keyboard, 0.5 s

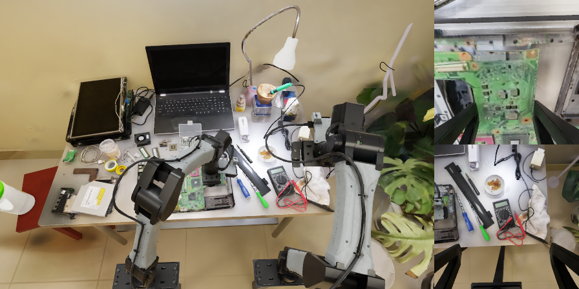R 271 592 357, -1 89 46, 100 0 2, 98. L -23 870 422, -2 100 4, 10 4 -99, 60. Camera 904, 0 83 56, 100 0 0

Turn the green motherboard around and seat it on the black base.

L> x20
